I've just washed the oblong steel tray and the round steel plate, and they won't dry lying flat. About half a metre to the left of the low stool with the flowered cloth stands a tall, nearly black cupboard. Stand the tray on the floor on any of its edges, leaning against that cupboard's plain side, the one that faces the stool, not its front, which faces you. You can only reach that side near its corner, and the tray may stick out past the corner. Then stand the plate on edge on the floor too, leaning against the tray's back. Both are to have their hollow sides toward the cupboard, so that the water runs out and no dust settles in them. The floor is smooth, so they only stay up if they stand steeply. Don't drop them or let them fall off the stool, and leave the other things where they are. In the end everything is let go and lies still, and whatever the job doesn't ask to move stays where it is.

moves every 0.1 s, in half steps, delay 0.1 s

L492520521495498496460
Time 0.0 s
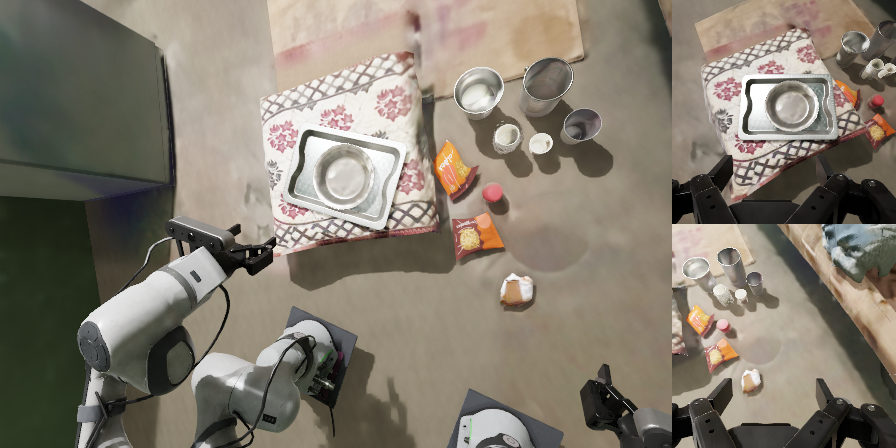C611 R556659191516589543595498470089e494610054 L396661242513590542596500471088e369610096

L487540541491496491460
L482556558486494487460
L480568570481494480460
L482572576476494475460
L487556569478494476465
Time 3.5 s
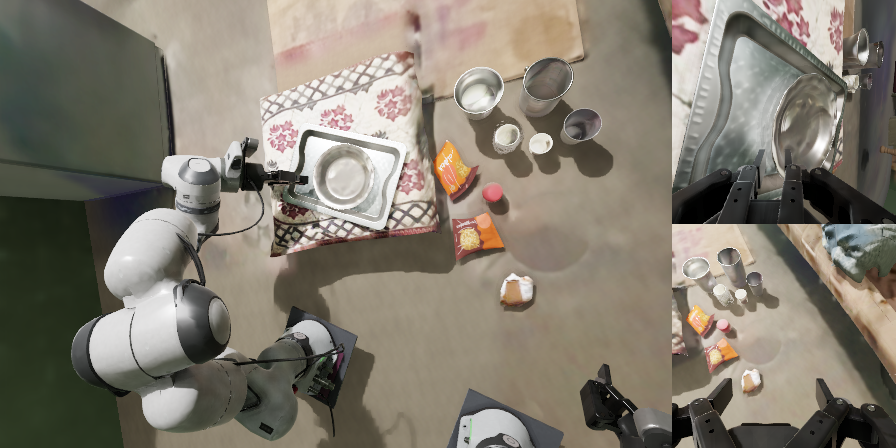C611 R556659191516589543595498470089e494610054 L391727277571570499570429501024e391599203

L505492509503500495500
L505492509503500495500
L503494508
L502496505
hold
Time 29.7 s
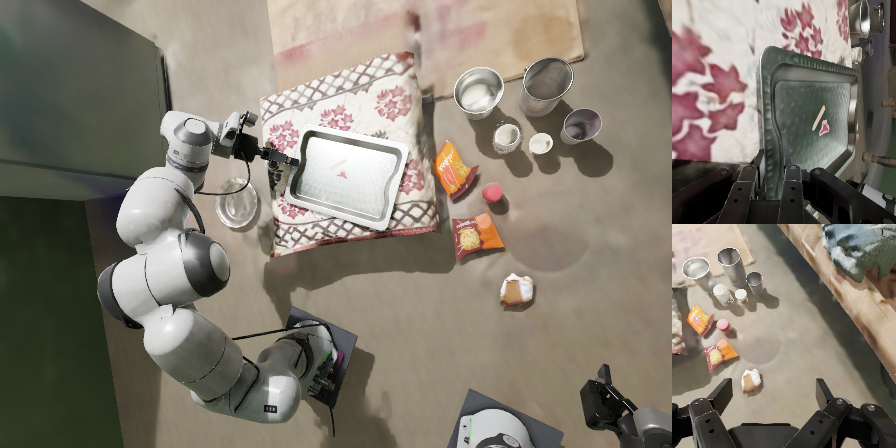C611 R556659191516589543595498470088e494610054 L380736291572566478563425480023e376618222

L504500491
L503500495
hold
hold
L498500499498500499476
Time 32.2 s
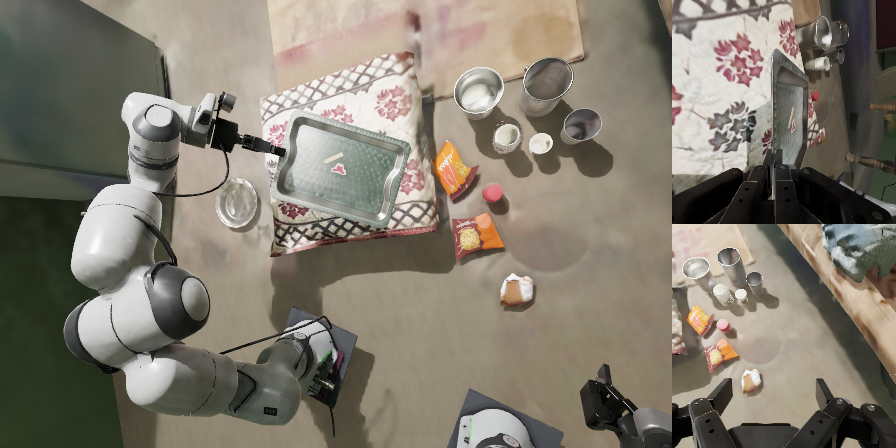C611 R556659191516589543595498470088e494610054 L387702292572567480564425481006e379603208

L506498468496502498494
L504504473
L505504476
L504502478
L503500484
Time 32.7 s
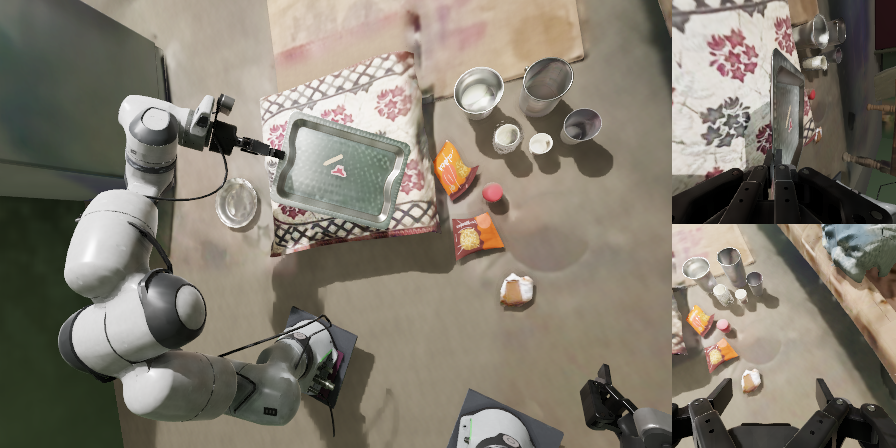C611 R556659191516589543595498470088e494610054 L388701290572566479564425482005e379601206

L503498488
L501498494
hold
hold
hold
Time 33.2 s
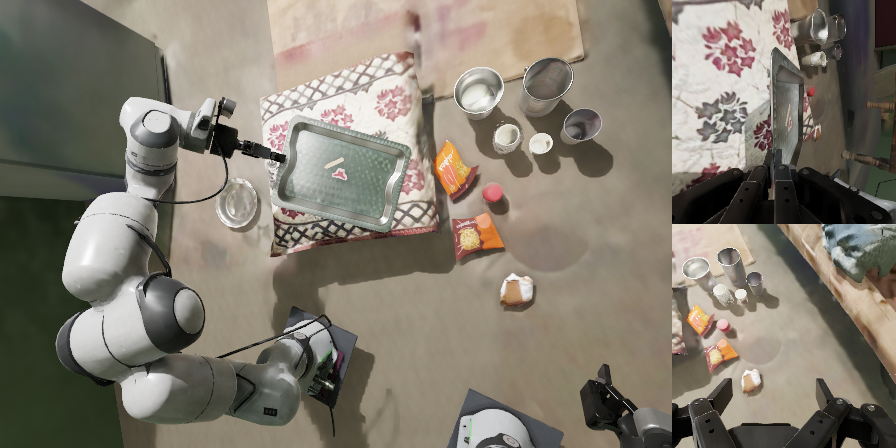C611 R556659191516589543595498470088e494610054 L388701287572566478563425482005e379600205

hold
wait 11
L512456499
L524412496
L535374492502500510495
L542352491504498520495
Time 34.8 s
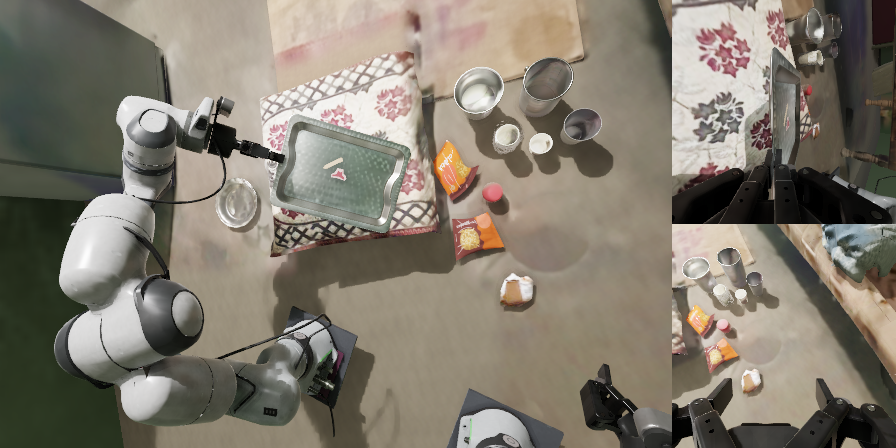C611 R556659191516589543595498470088e494610054 L389697287572566478563425480005e379598202

L547350489509496533495
L548360487513494544496
L545376488516492550496
L550388488518490551496
L548400487518488551496
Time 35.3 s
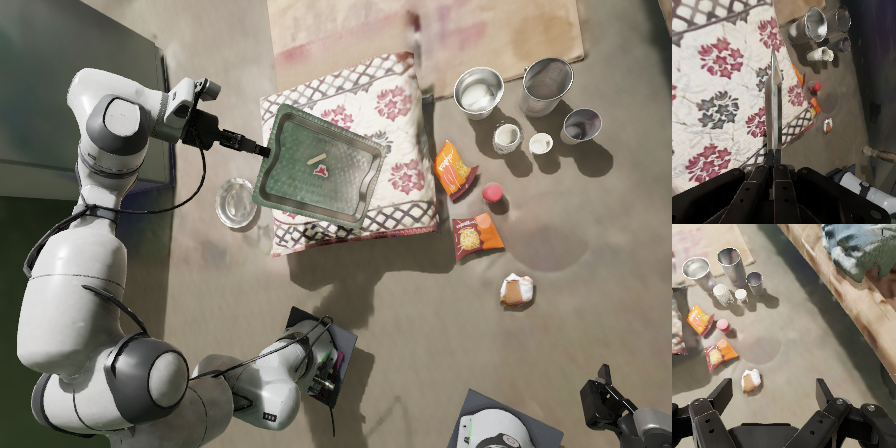C611 R556659191516589543595498470088e494610054 L394672286553583481578444473003e382589186

L545410488518484551496
L542418491517478548496
L540422495518474546496
L535426497516468545496
L529430500516464545496
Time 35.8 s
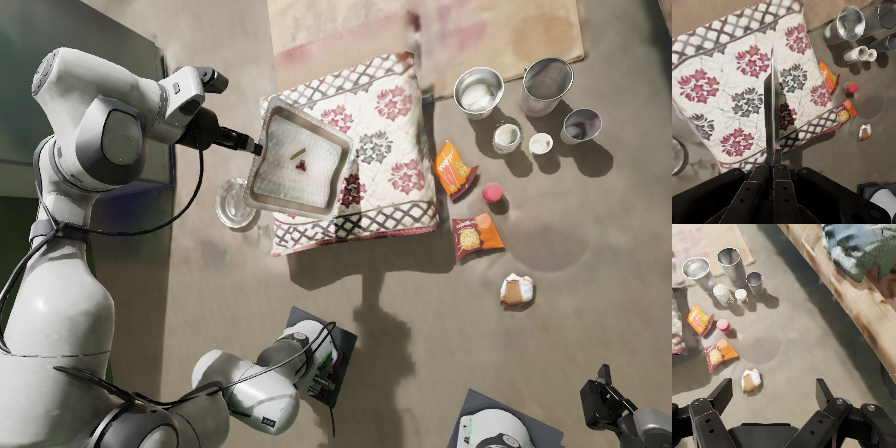C611 R556659191516589543595498470088e494610054 L398656284522597491594476474003e383584171

L509436509513458537496
L491440518511454532496
L466452530508446519496
L447462533506442510496
L435472535503438504496
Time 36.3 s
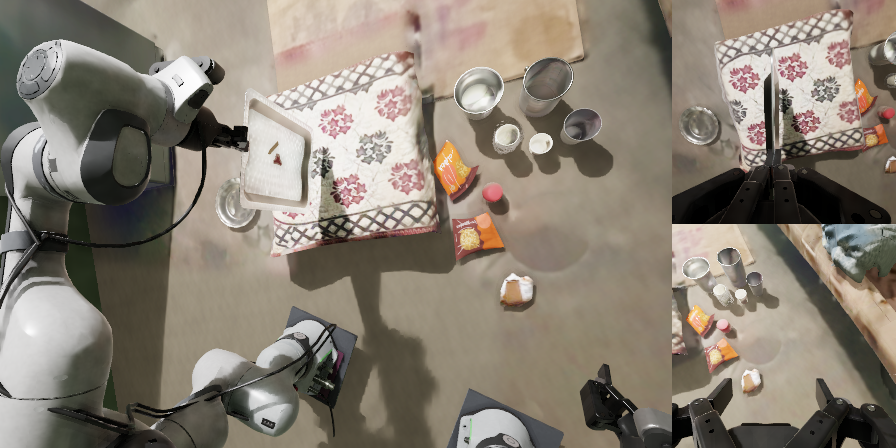C611 R556659191516589543595498470088e494610054 L395647284500600499600500497003e384584166

L427478538502436501496
L426482540500436500496
L429484542500436500496
L434486542501436498496
L436486543501438498496
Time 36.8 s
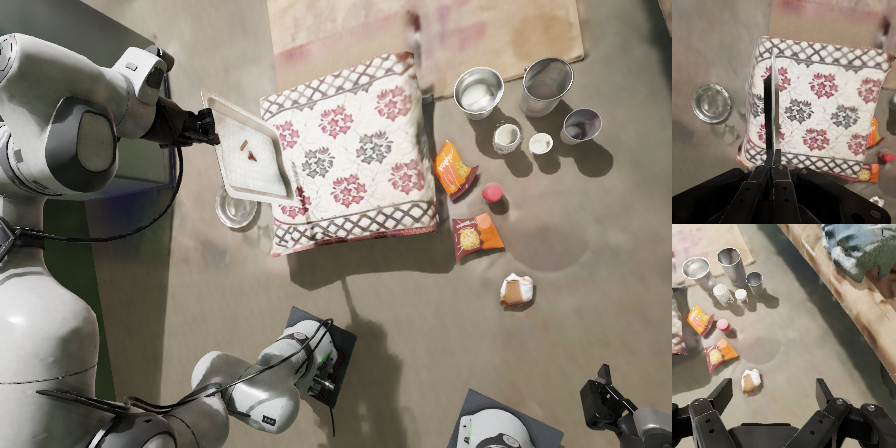C611 R556659191516589543595498470088e494610054 L379646289499600499594501533003e383584170

L436486543501438498496
L437486541502436496496
L437486541502436496496
L439486540503436495496
L439488540503436495496
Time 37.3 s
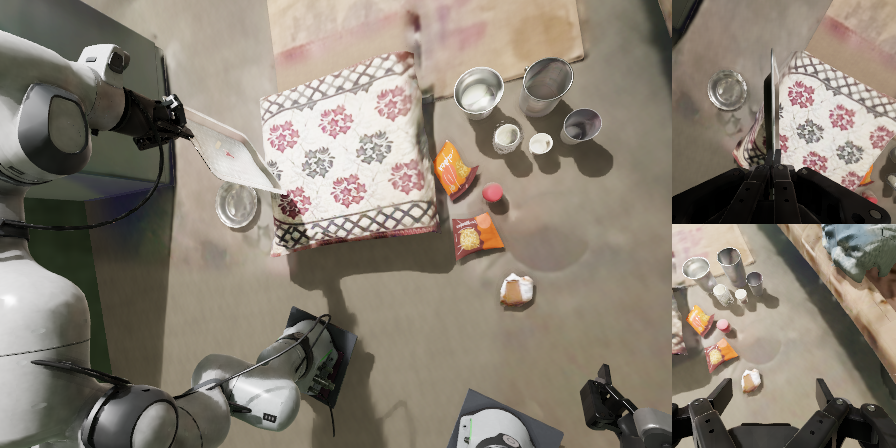C611 R556659191516589543595498470088e494610054 L362646293497600499576503565003e382586176

L439488540503436495496
L437488539503436495496
L437488541503436495496
L435490540503436495496
L435492540504436495496
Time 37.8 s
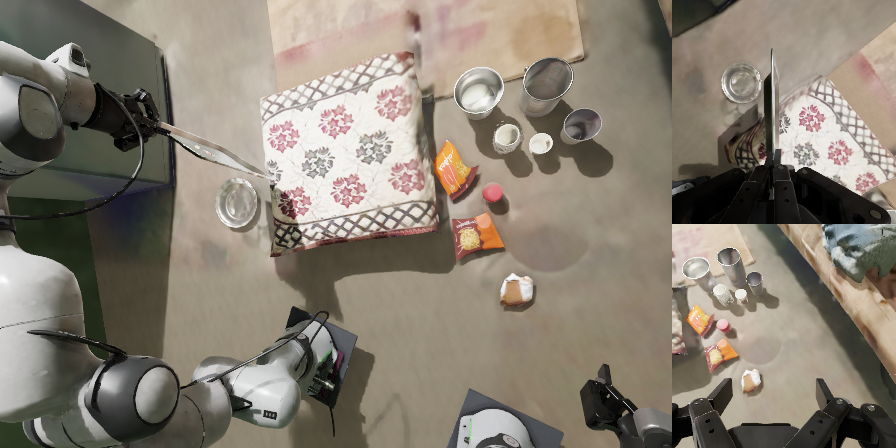C611 R556659191516589543595498470088e494610054 L346646296498600498548503588003e380588183

L435492540504436497496
L434494537504436497496
L434494537504438497496
L434496537504438495496
L432498536504436495496
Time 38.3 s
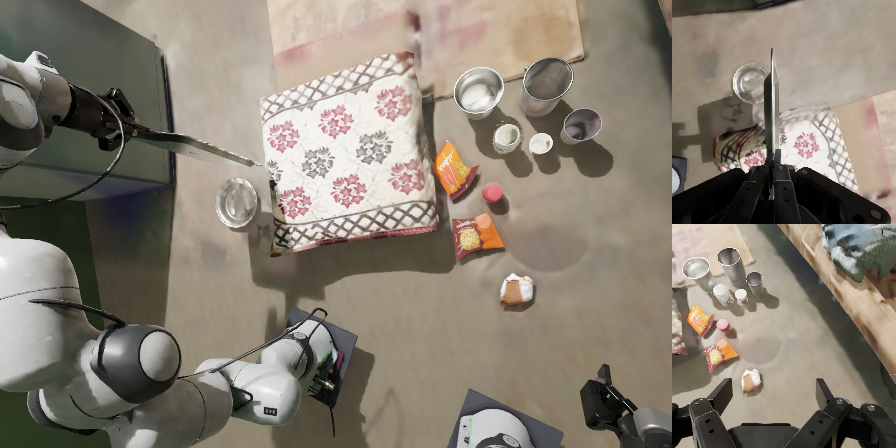C611 R556659191516589543595498470088e494610054 L329647298498600498513502599003e377591190

L430500536504436497496
L430502536504436497496
L429504537504438497496
L430506536504438497496
L428508535503438499496
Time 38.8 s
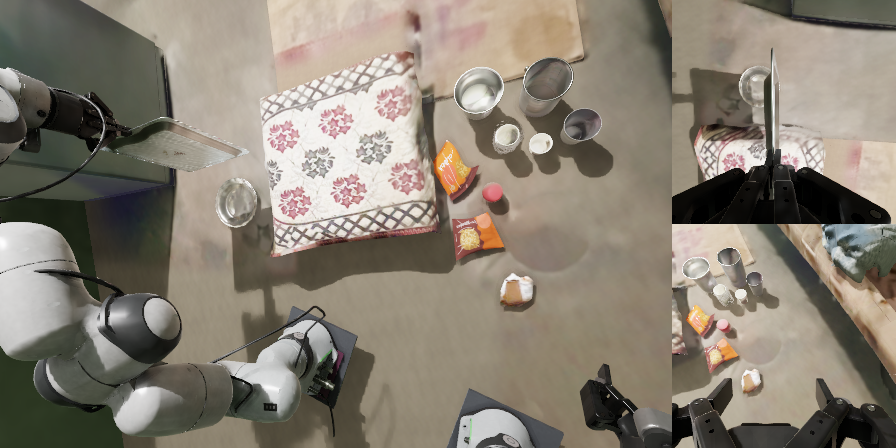C611 R556659191516589543595498470088e494610054 L315649299499600498479502598003e373596197

L427512534504436500496
L428514535504436500496
L429516533504438500496
L428518530506438501496
L428520530508438502496
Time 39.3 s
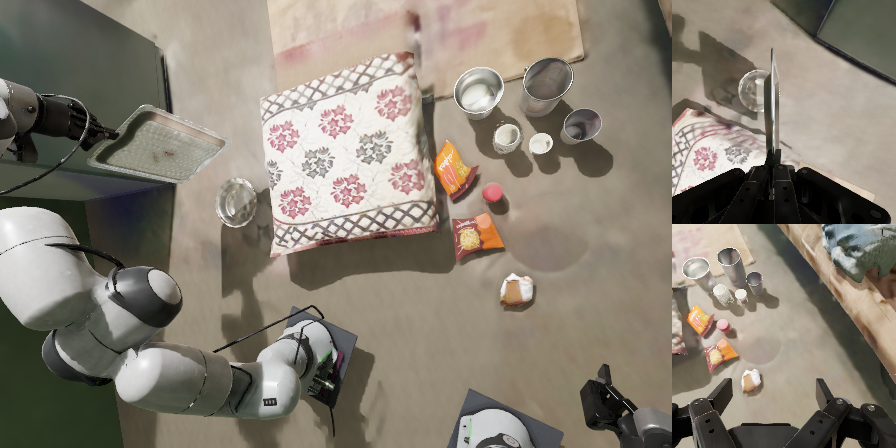C611 R556659191516589543595498470088e494610054 L298653300500600498445502584003e366603205

L429522528509438504496
L430526531511438505496
L429530533512438508496
L427534537515438511496
L427538537514438513496
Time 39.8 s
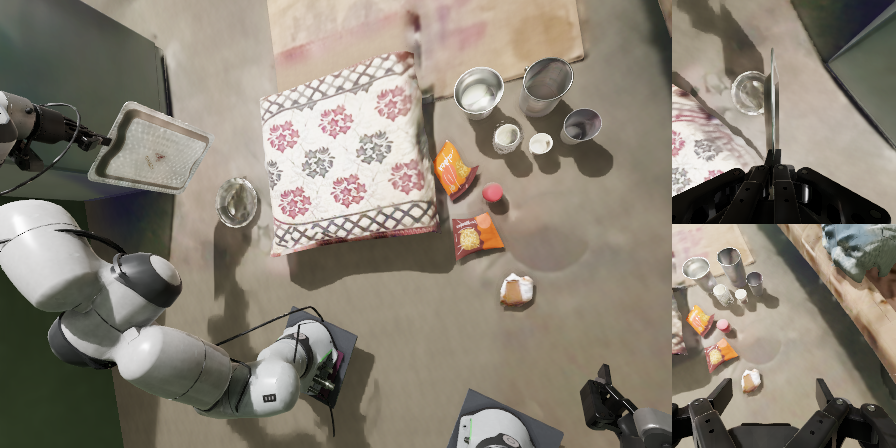C611 R556659191516589543595498470088e494610054 L282660299497600498417499556003e360609209

L431542534514438513496
L434548531514438513496
L437554530514438513496
L441558527512438512496
L443566526512442512496
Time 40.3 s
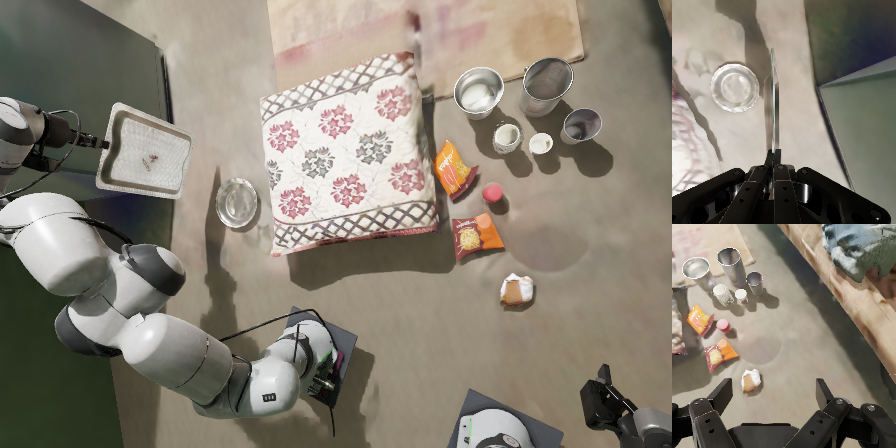C611 R556659191516589543595498470088e494610054 L269669299489599498403490523003e357614213

L446570525511446514496
L452564526510456511496
L464560525511468510496
L472552527510478507496
L477542525510484507496
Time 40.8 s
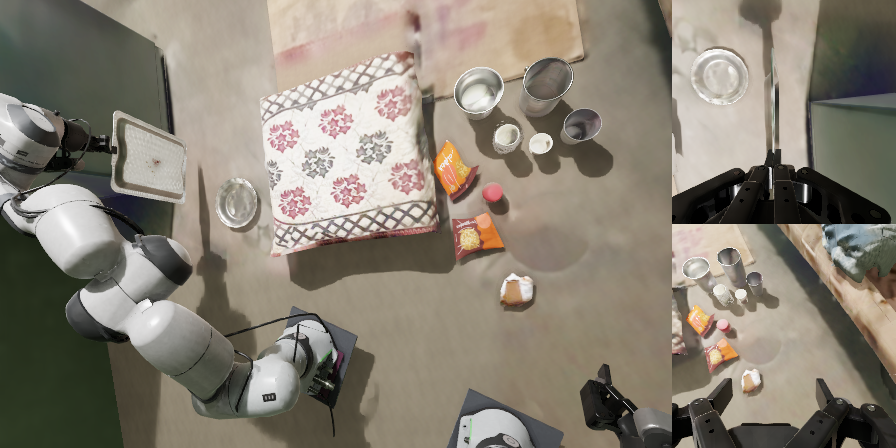C611 R556659191516589543595498470088e494610054 L260682299483598495402483498003e355620216

L483534523511488505496
L484528524511488505496
L487522523512490503496
L490518522510490502496
L492516523510492502496
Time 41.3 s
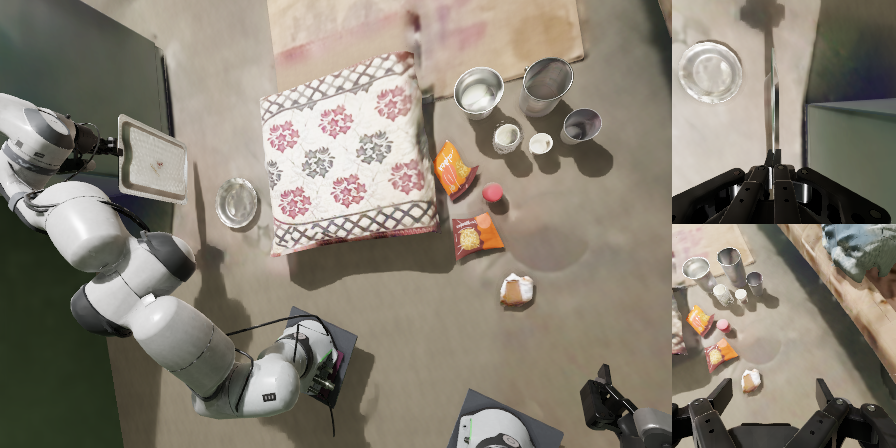C611 R556659191516589543595498470088e494610054 L257689299481598494402481494003e355622218

L491516524510492502496
L491518524512492503496
L493514525512492503496
L495510524510492502496
L498504523510492502496
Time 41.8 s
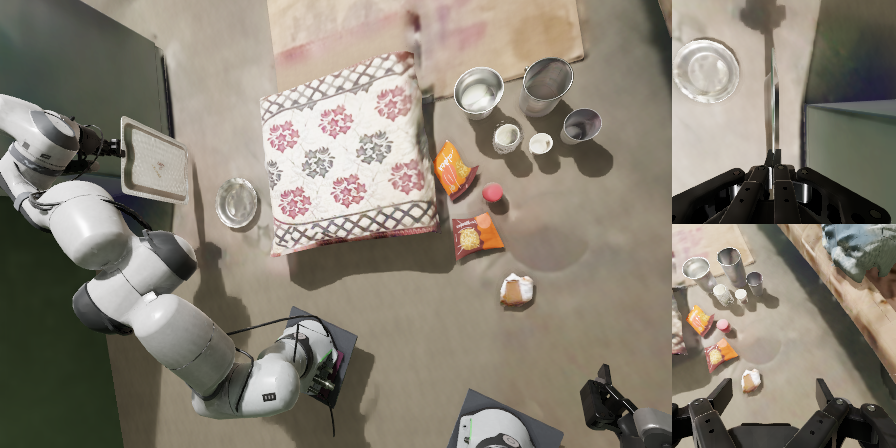C611 R556659191516589543595498470088e494610054 L255692298480598494402480493003e354623218

L500500524510492502496
L499498526510492502496
L499498526510492502496
L501498522508494502496
L501500516506498501496
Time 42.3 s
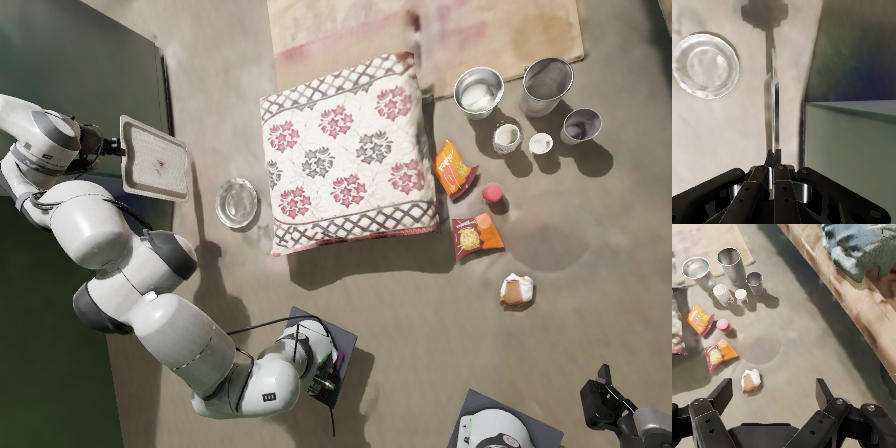C611 R556659191516589543595498470088e494610054 L255692300480598496403480490003e354623218

L502500510
L504500506
L504500502
hold
hold
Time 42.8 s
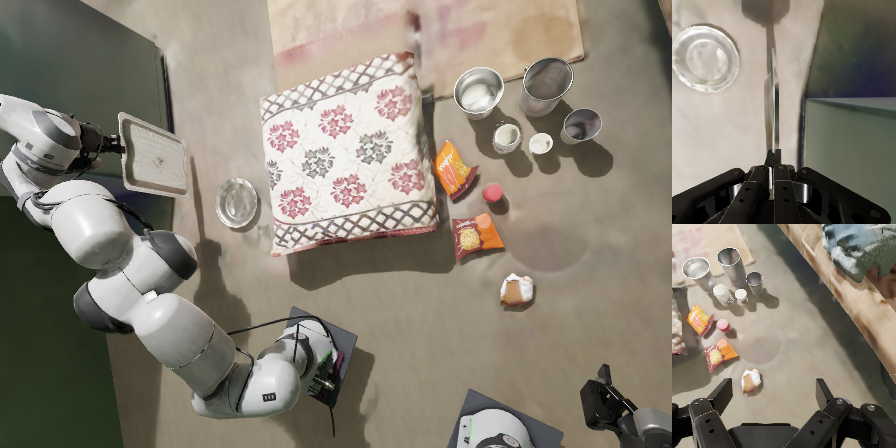C611 R556659191516589543595498470088e494610054 L255692301480598498403479489003e354623219

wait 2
L496504500
L492506503
L492506503
L486508507
L481510508
L481506508500502500496
L483508508
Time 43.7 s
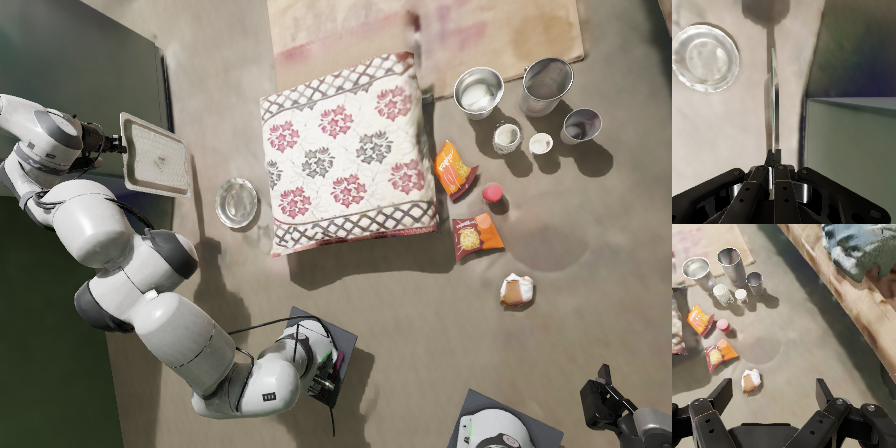C611 R556659191516589543595498470088e494610054 L254693302480598498403480489003e354624219

L488508506
L491510505
L491510505
L491510505
L491512505
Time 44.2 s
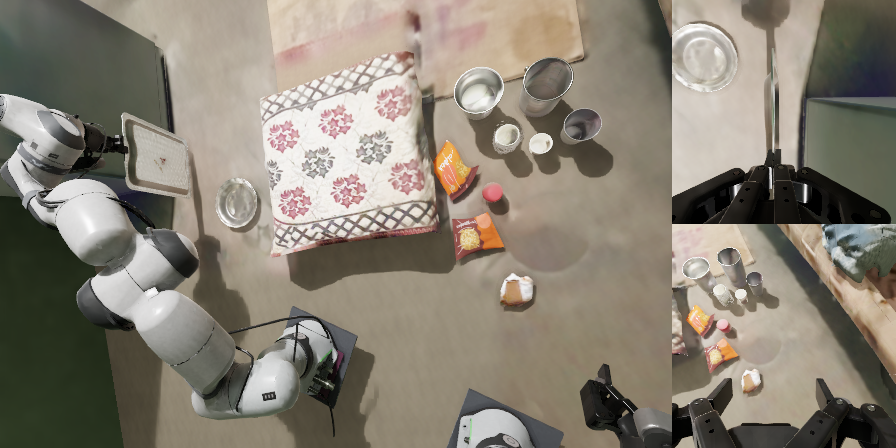C611 R556659191516589543595498470088e494610054 L254695302480598497403480490003e353626219

L491512505
L492514503
L493514501
L493514501
L494514499
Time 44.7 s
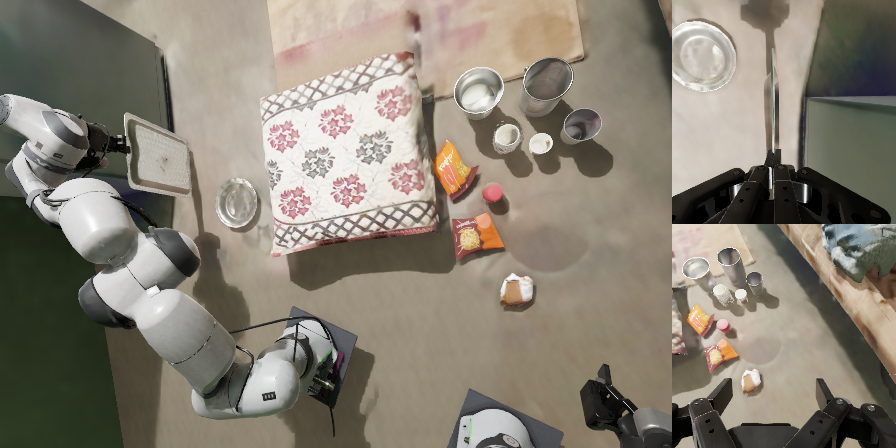C611 R556659191516589543595498470088e494610054 L254697303479598497403479490003e353627220

L494514499
L495516497
L495520497
L495524497
L495526496
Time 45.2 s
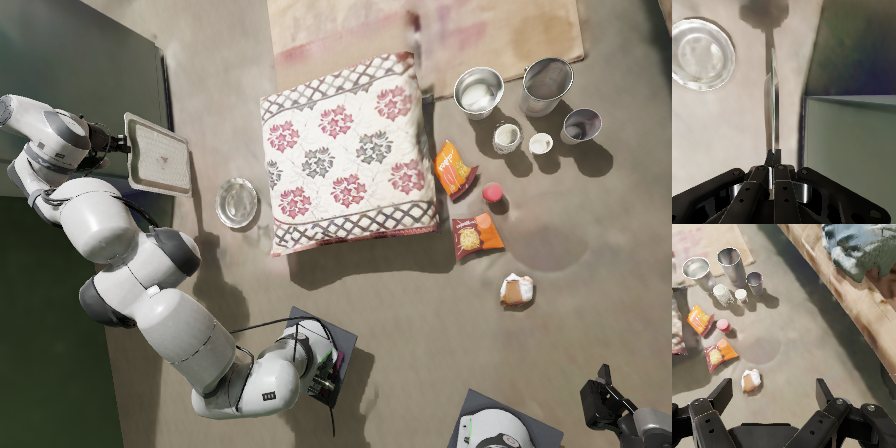C611 R556659191516589543595498470088e494610054 L253698303479598498403479490003e353627220

L497530496
L497534496
L500500500500500500496
hold
hold
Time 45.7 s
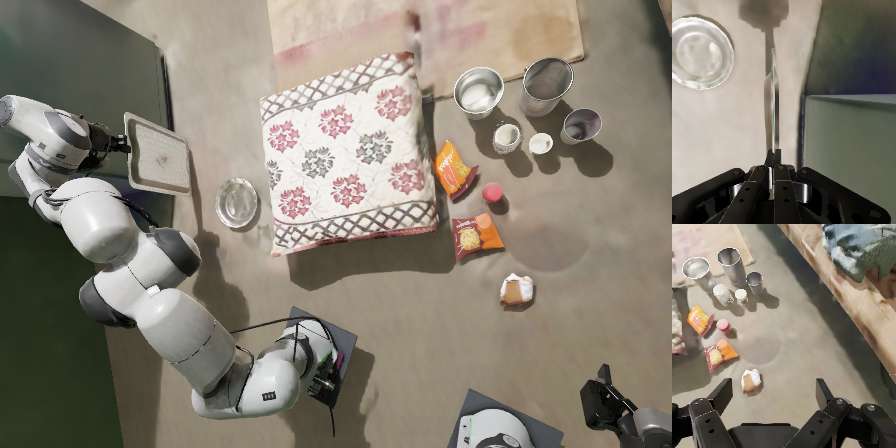C611 R556659191516589543595498470088e494610054 L253698303478598498403478490003e353627220

hold
L500502500
L500504500
L503504499500500500514
L504506500500502500507
L486502498503502508508
L468500494504504515500
L445500485506504525505
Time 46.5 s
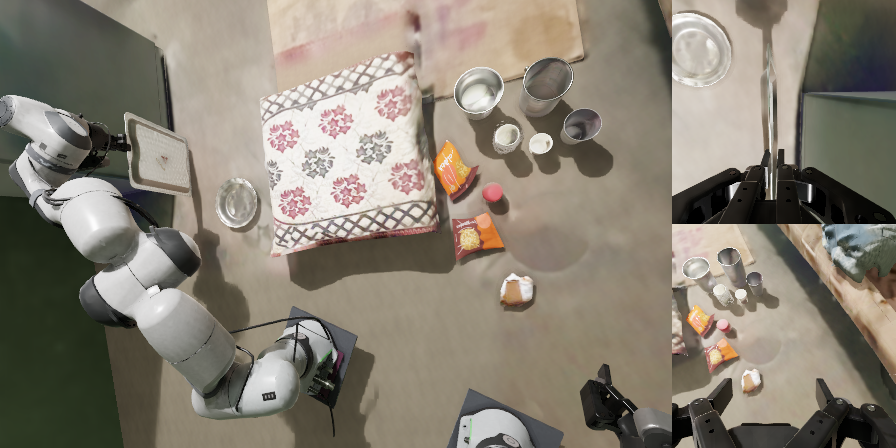C611 R556659191516589543595498470088e494610054 L252698304477597499403477490010e353627220

L431500477503504530500
L424504469503506535506
L422506468503508535500
L427510468503510532505
L433512468500510529500
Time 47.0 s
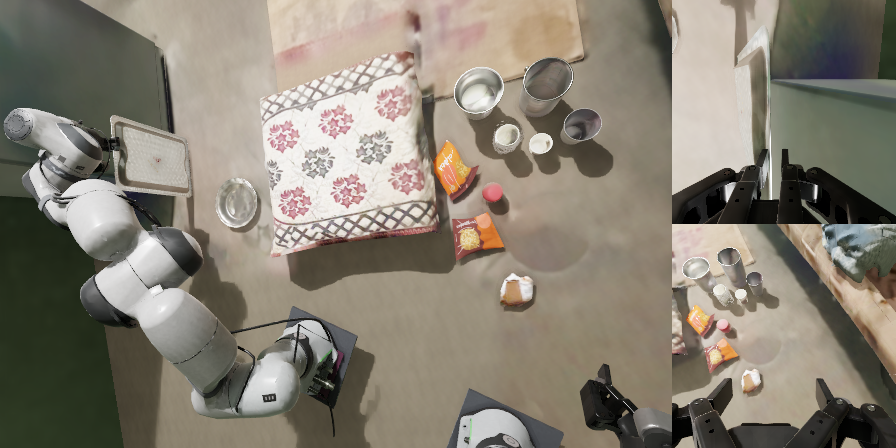C611 R556659191516589543595498470088e494610054 L237697305457590508410458488018e355626221

L444514469497508525505
L451514472496508522500
L462516478493508519500
L472516480493508514500
L482510483491506509500
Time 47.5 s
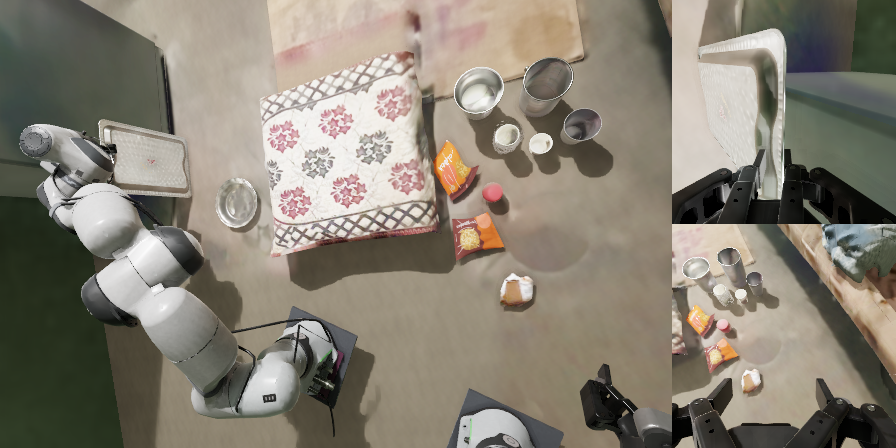C611 R556659191516589543595498470088e494610054 L227698303445582513417446488023e355627221

L490504484490504506500
L496496485491504505500
L498490486491504505500
L502480486492504503500
L507472486492504503500
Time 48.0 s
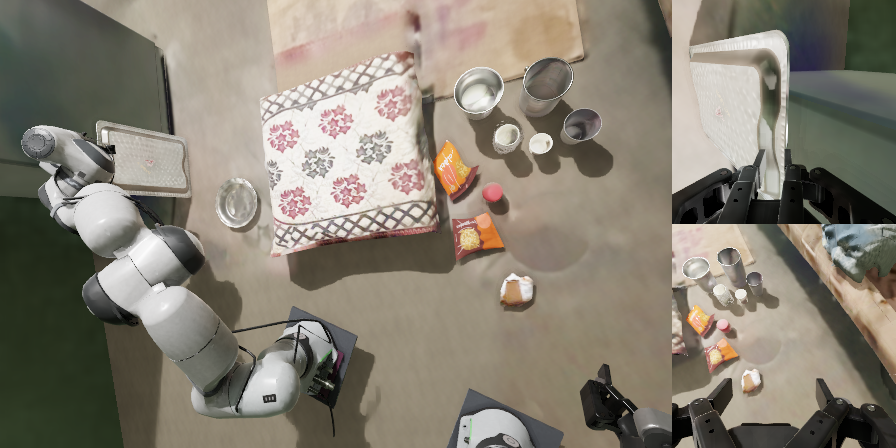C611 R556659191516589543595498470088e494610054 L225696303443581513418444489023e355627221

L528456487491504500500
L548442487491504500500
L560450484490502498500
L563464479491500496500
L557480474492498494500
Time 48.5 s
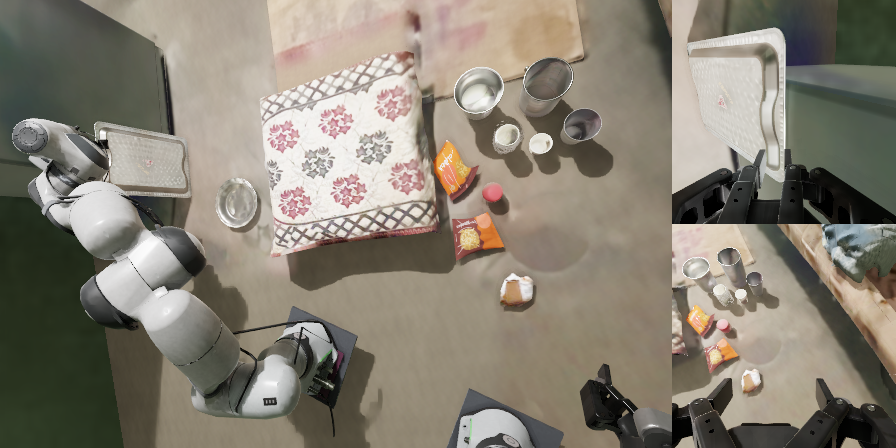C611 R556659191516589543595498470088e494610054 L230687306440579515420441491023e359623221

L546492469492498494500
L538498467492498494500
L532500469492496494500
L530498470492496494500
L528498473491498496500
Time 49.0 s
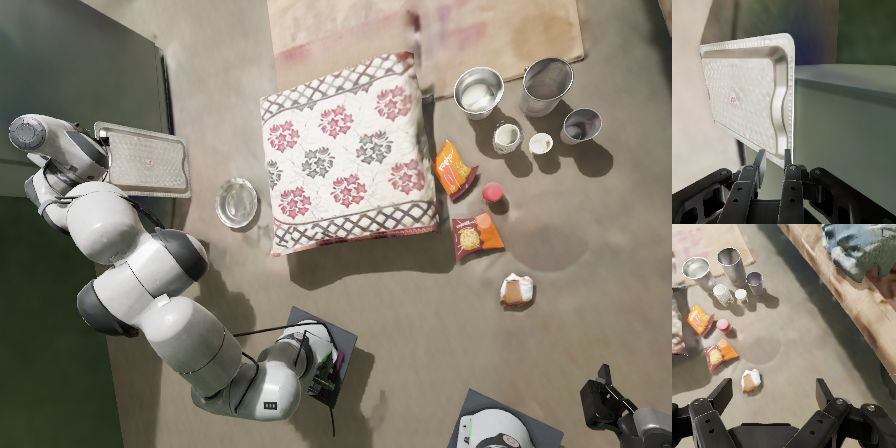C611 R556659191516589543595498470088e494610054 L236683306441579515420441491023e365619219

L528496473491498496500
L526498473492498494500
L520500472494496495500
L515502472494496495500
L511504472493496497500
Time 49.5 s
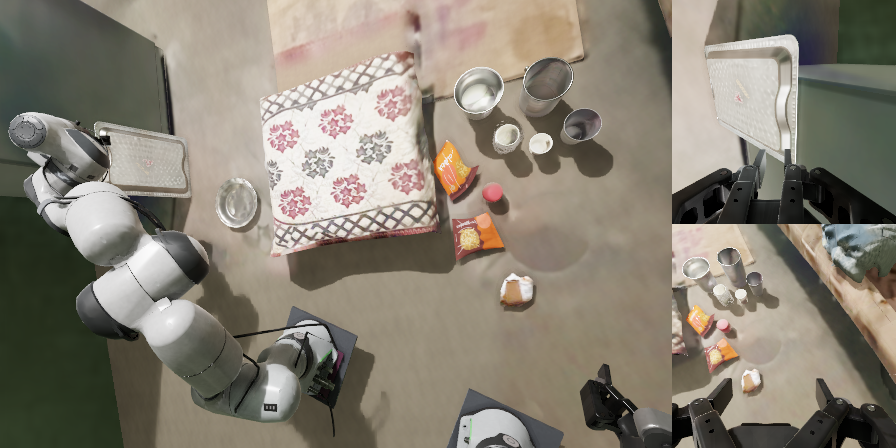C611 R556659191516589543595498470088e494610054 L239682306441579515419441491023e366617219

L511506472491498496500
L510506474491498496500
L510502478493498497500
L507500486
L505500494
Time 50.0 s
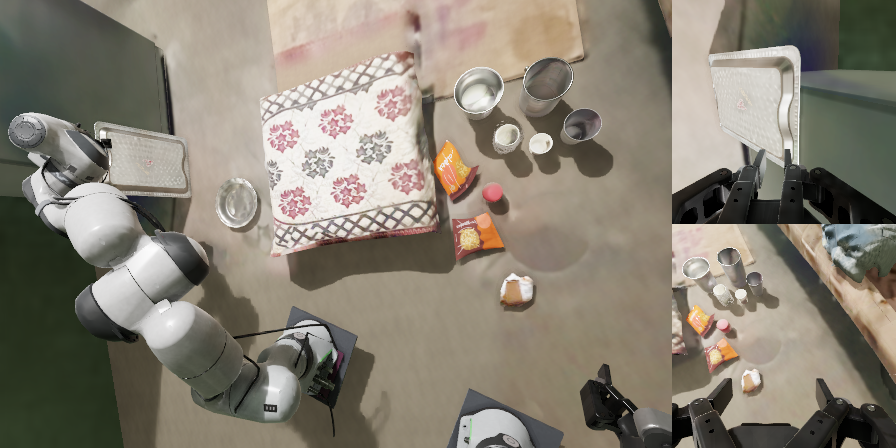C611 R556659191516589543595498470088e494610054 L239683303442580512419442492023e367616218

hold
hold
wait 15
L527498499502508496500
L557498496502514492500
L580498494501520489500
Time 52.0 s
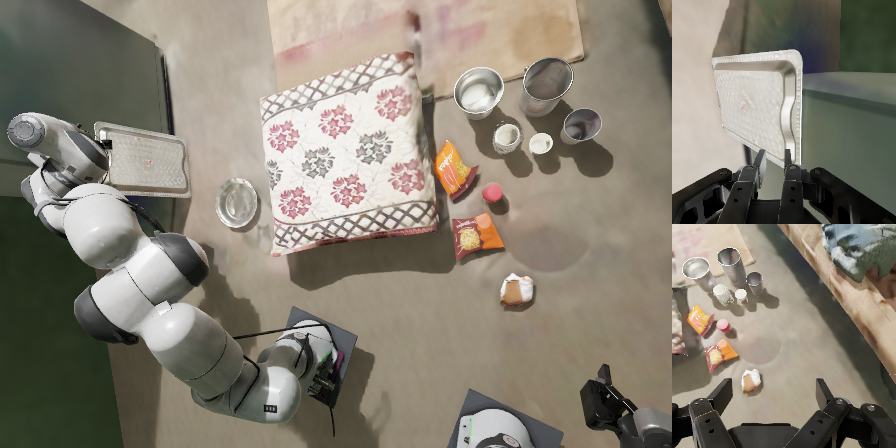C611 R556659191516589543595498470088e494610054 L241683303442581511418443493023e368615217

L583508473500532482500
L576520452498544477500
L556536433498550472500
L540542428498554471500
L531546430499556473500
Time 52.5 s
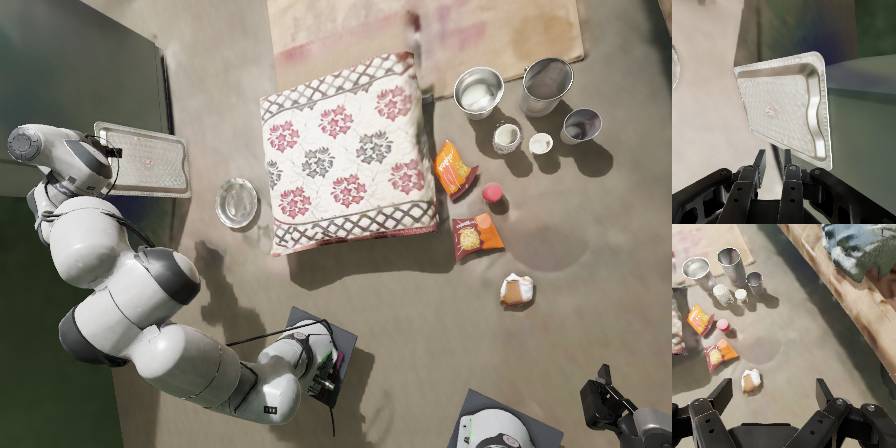C611 R556659191516589543595498470088e494610054 L251687298454587516413452510023e369607211

L527546433500558476500
L530548437499558478500
L533548440499558479500
L537550440497560483500
L540550439496560485500
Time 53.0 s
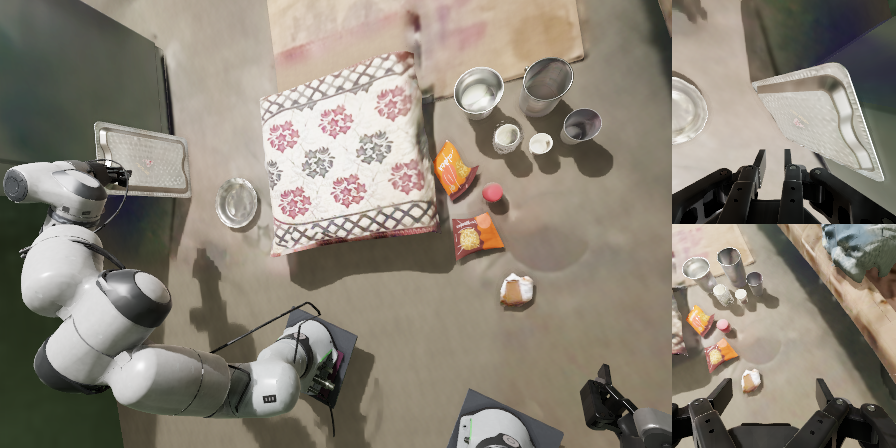C611 R556659191516589543595498470088e494610054 L253697285473593523416465541023e362602202

L542552438497560488500
L544552439498560490500
L544552439501560494500
L544552439504558497500
L544552439506558501500
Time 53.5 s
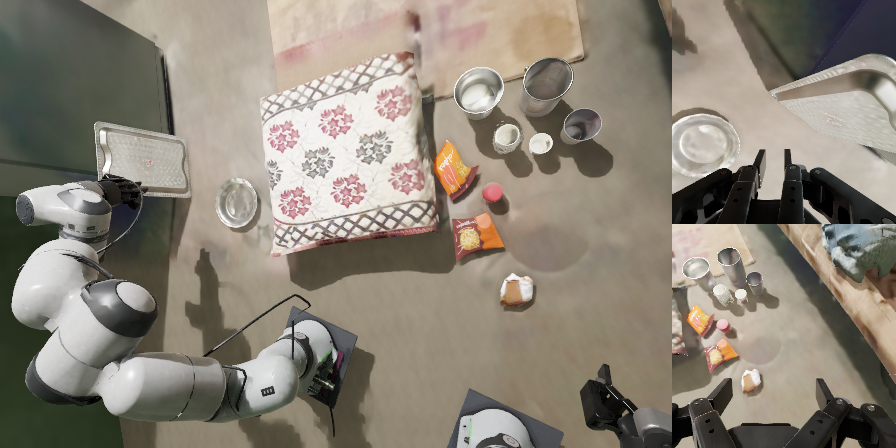C611 R556659191516589543595498470088e494610054 L257709274486596524434473570023e357600197

L544550439511558505500
L541550442516556508500
L539548441519556511500
L537548440523554513500
L537546440524552514500
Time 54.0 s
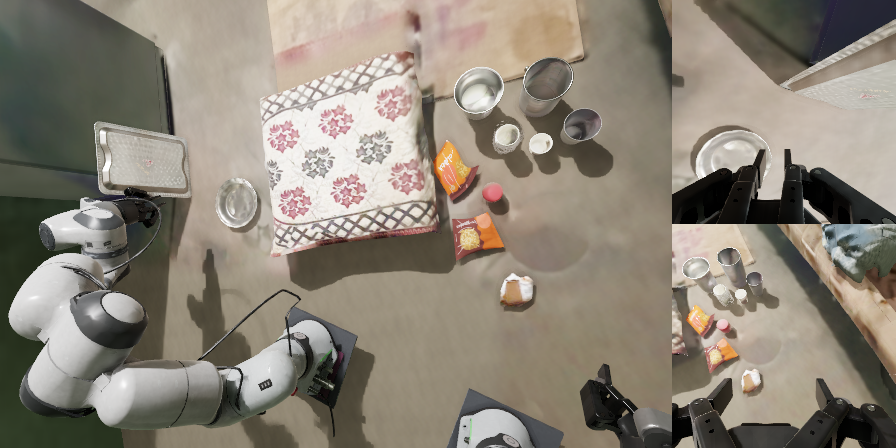C611 R556659191516589543595498470088e494610054 L264721264496595532463469588023e354599192

L536544442527550513500
L534542443529548514500
L533542445532546513500
L532542446532546511500
L534542452535546505500
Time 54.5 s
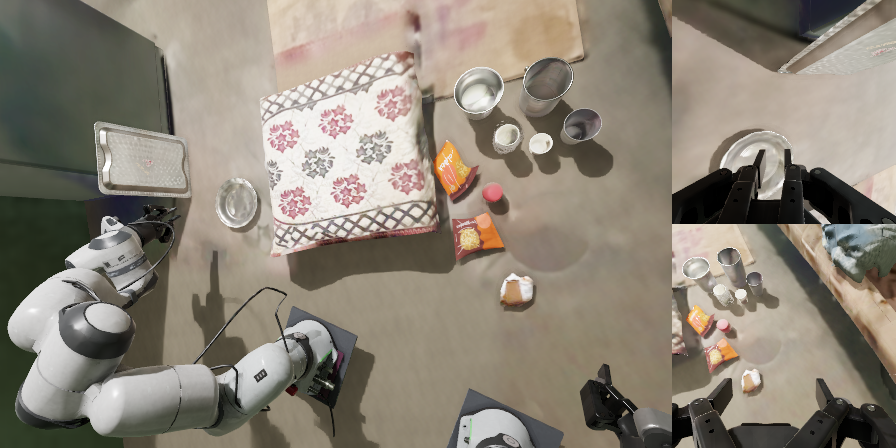C611 R556659191516589543595498470088e494610054 L269730256502589545490455589023e350598188

L532544455538544505500
L529550463539542501500
L527554466539542501500
L526558473541540497500
L519558478542540495500
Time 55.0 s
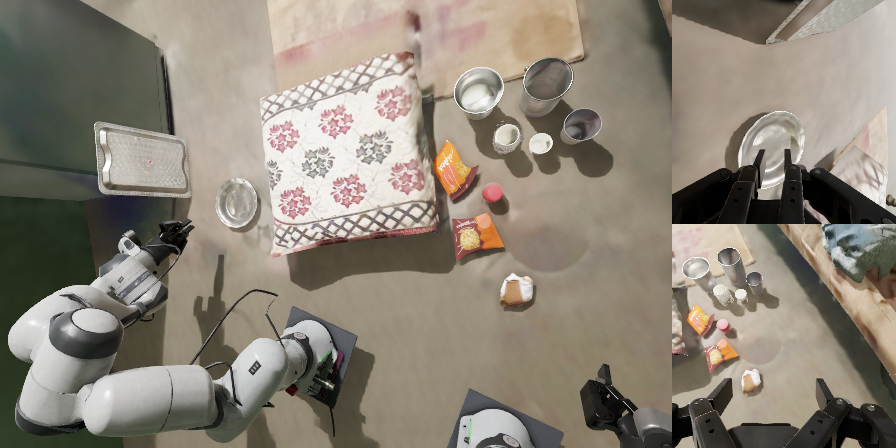C611 R556659191516589543595498470088e494610054 L277740246520577561516436575023e340602183

L517568484541538493500
L514576489538536494500
L509566495530526497500
L505564503521518499500
L505554509513510500500
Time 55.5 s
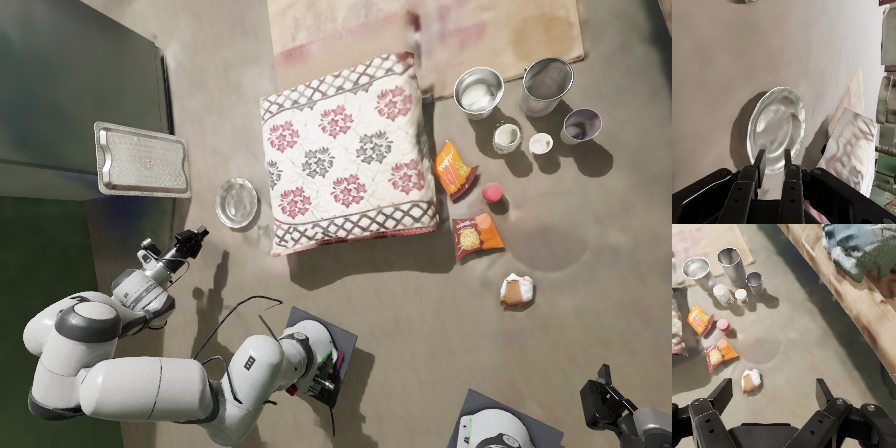C611 R556659191516589543595498470088e494610054 L282751242538562569526422556023e328613182

L505546513511506501500
L504538511510504502500
L501532507510502502500
L497526505508500502500
L496522505508500502500
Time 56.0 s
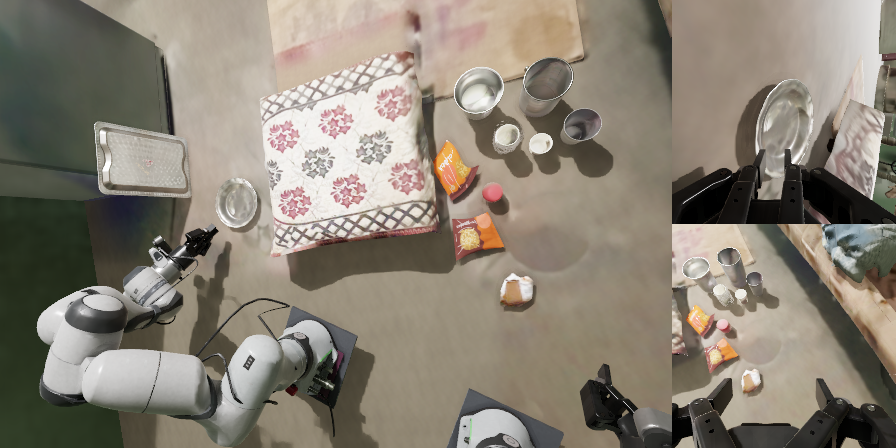C611 R556659191516589543595498470088e494610054 L285759243542560568528420553023e323620184

L493520506510498502500
L495520506510498502500
L496522505510498502500
L493516506508498502500
L491510505508496502500
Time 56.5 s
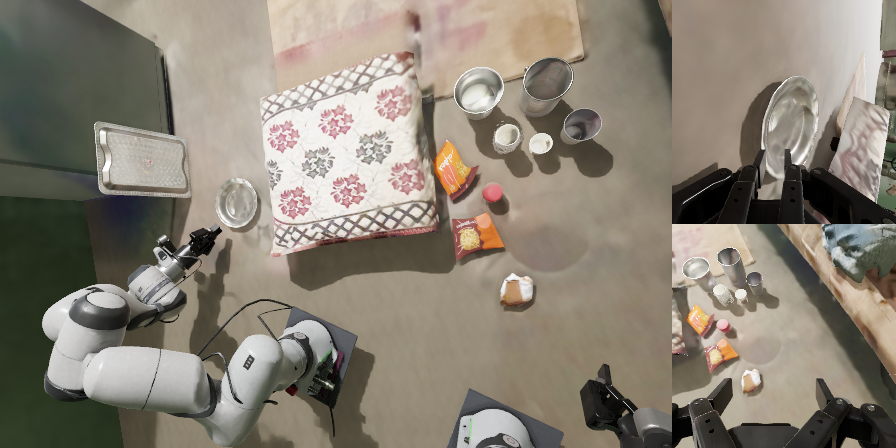C611 R556659191516589543595498470088e494610054 L286762243544559568528420552023e321622184

L490504506507496503500
L491502505509496504500
L491500505509496504500
L491500505507496503500
L493502501506496501500
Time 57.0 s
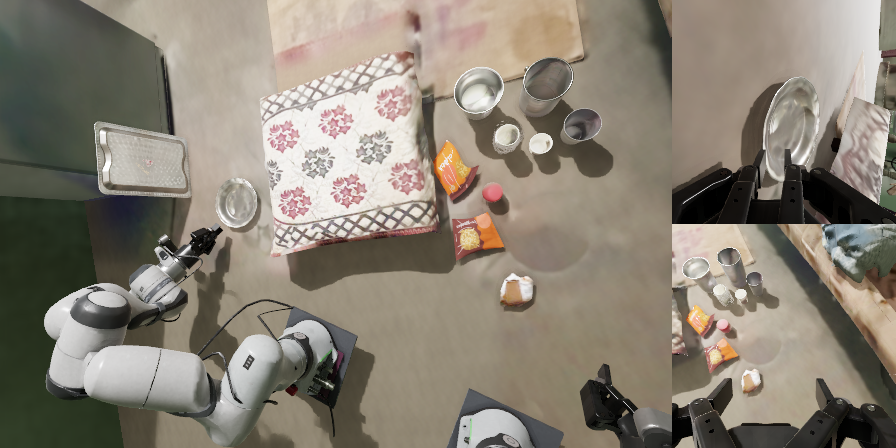C611 R556659191516589543595498470088e494610054 L286764244543559569529419551023e321623185

L496502500
hold
hold
hold
hold
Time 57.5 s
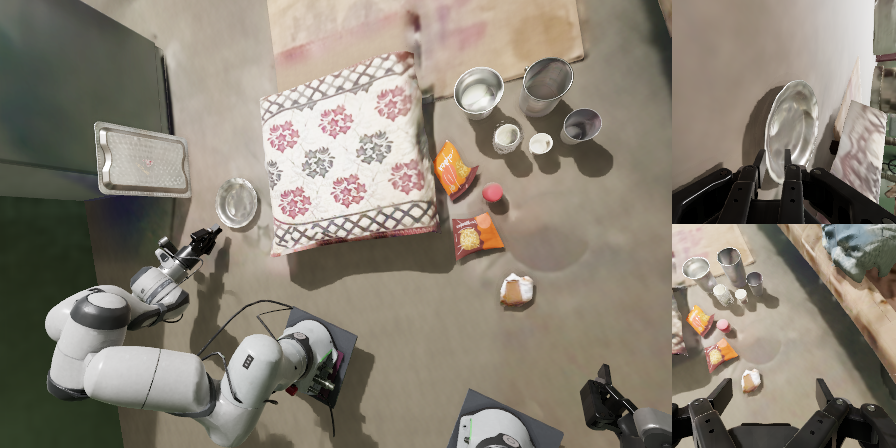C611 R556659191516589543595498470088e494610054 L285764244542557571528418550023e320624184

hold
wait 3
L505518503
L511532505499500502500
L511532505
L511536510
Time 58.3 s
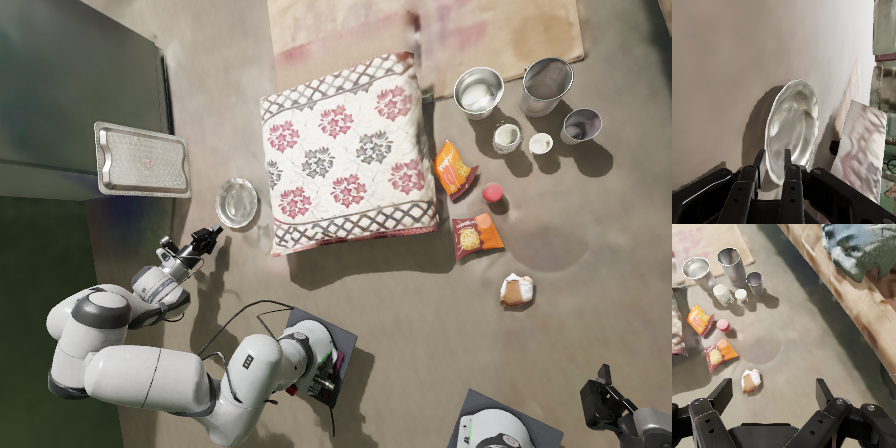C611 R556659191516589543595498470088e494610054 L286765245542556571528417549023e319625184

L507534514
L501528512
L502522514496500505500
L502518514495500506500
L503514517495500506500
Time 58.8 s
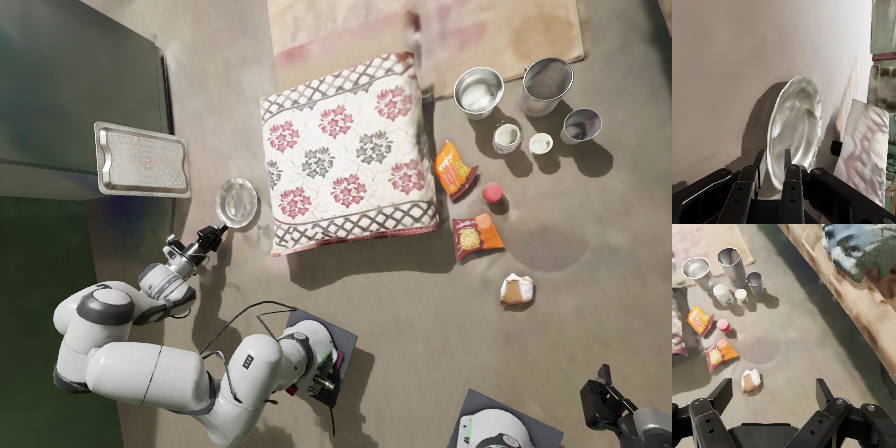C611 R556659191516589543595498470088e494610054 L288769247543555572527416548023e318628185

L504514515495500506500
L506514516495500506500
L507514514495500506500
L507514514493500506500
L505514509493500506500
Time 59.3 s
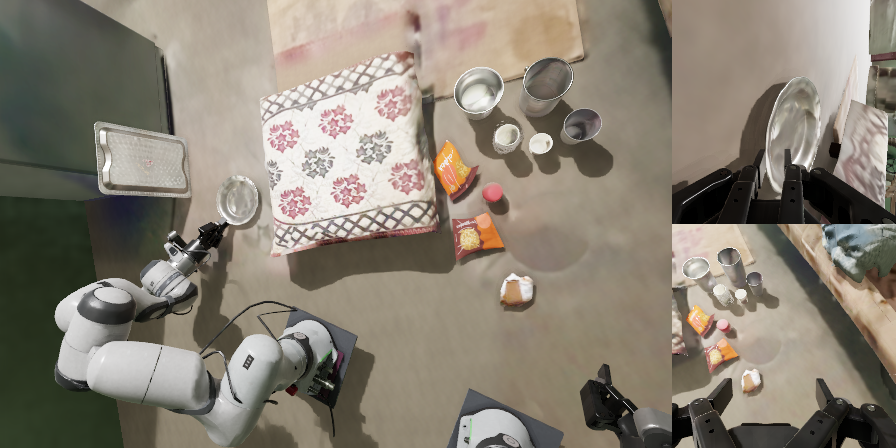C611 R556659191516589543595498470088e494610054 L289769250543554572527416547023e318628186

L503514504493500506500
L502514501493500506500
L501514498493500506500
L499514497493500506500
L499514497493500506500
